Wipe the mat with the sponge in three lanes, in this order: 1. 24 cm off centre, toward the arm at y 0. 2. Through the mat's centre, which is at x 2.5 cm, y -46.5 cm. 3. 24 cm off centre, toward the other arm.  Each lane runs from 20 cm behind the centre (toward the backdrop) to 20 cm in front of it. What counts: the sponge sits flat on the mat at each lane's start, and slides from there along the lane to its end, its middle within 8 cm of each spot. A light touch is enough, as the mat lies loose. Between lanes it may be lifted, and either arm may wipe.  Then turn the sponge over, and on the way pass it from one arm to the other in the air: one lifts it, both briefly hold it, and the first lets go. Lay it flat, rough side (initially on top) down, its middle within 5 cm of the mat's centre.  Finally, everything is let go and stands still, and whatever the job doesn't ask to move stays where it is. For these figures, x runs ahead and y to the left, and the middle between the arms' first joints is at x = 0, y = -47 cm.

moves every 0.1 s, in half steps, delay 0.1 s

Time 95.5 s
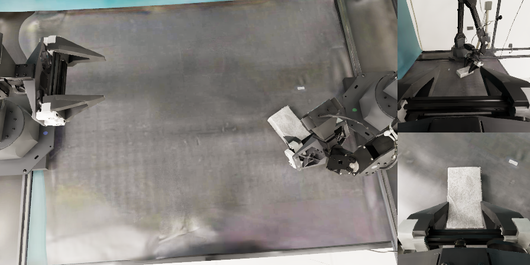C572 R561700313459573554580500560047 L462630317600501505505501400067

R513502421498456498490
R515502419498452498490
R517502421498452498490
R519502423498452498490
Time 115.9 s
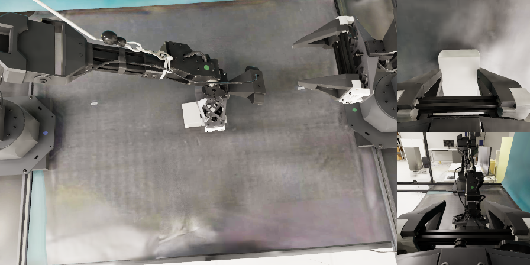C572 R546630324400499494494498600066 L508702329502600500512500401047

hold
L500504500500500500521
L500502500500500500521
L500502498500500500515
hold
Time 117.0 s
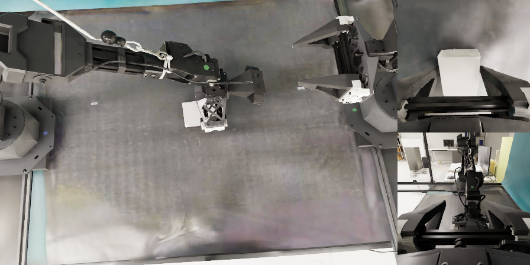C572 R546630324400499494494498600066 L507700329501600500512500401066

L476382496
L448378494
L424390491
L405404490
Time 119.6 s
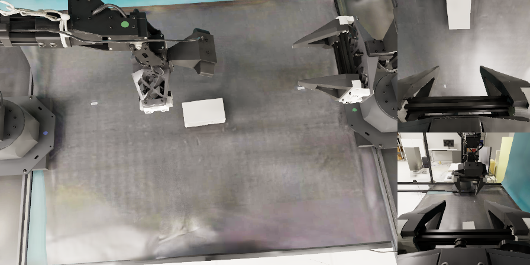C572 R546630324400499494494498600066 L480663325502600500511500401066

hold
hold
hold
hold
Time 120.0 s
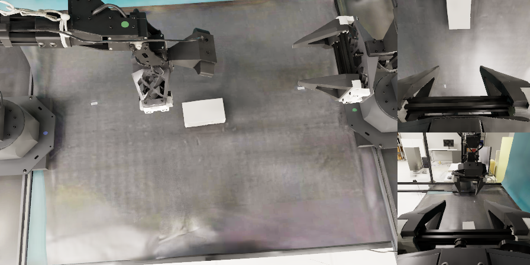C572 R546630324400499494494498600066 L480663325502600500512500401066

hold
hold
hold
hold
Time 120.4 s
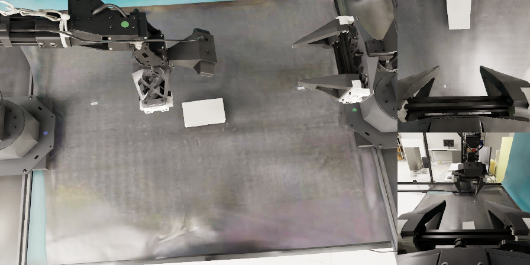C572 R546630324400499494494498600066 L480663325502600500512500401066

done
